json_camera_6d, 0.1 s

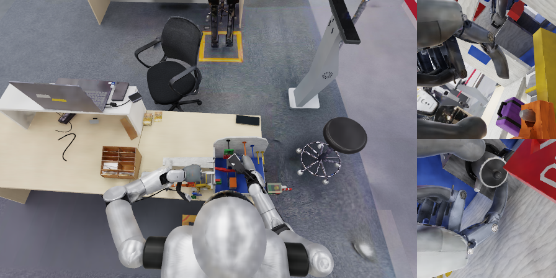R 132 113 1240, -73 9 68, 30 -86 42, 34, tips 46 121 107, 42 164 117, 15 109 55, -1 115 59, -24 114 57. L -69 201 1235, 7 -9 99, -100 0 7, 46, tips 44 -115 99, 45 -159 130, 17 -105 64, 1 -110 63, -23 -110 63. Camera 1316, -1 -47 -88
{"right": {"position": [0.132, 0.113, 1.240], "rotation": [-0.619, -0.512, -0.596, 0.298, -0.855, 0.424], "gripper": 0.034, "thumb": [0.046, 0.121, 0.107], "index": [0.042, 0.164, 0.117], "middle": [0.015, 0.109, 0.055], "ring": [-0.001, 0.115, 0.059], "little": [-0.024, 0.114, 0.057]}, "left": {"position": [-0.069, 0.201, 1.235], "rotation": [0.008, 0.996, 0.089, -0.998, 0.002, 0.068], "gripper": 0.046, "thumb": [0.044, -0.115, 0.099], "index": [0.045, -0.159, 0.130], "middle": [0.017, -0.105, 0.064], "ring": [0.001, -0.110, 0.063], "little": [-0.023, -0.110, 0.063]}}

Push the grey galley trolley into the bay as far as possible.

{"right": {"position": [0.131, 0.110, 1.231], "rotation": [-0.619, -0.511, -0.597, 0.298, -0.856, 0.423], "gripper": 0.039, "thumb": [0.046, 0.121, 0.107], "index": [0.042, 0.164, 0.117], "middle": [0.015, 0.109, 0.055], "ring": [-0.001, 0.115, 0.059], "little": [-0.024, 0.114, 0.057]}, "left": {"position": [-0.069, 0.200, 1.235], "rotation": [0.009, 0.996, 0.089, -0.998, 0.003, 0.068], "gripper": 0.049, "thumb": [0.043, -0.116, 0.099], "index": [0.045, -0.159, 0.130], "middle": [0.017, -0.105, 0.064], "ring": [0.001, -0.110, 0.063], "little": [-0.023, -0.110, 0.063]}}
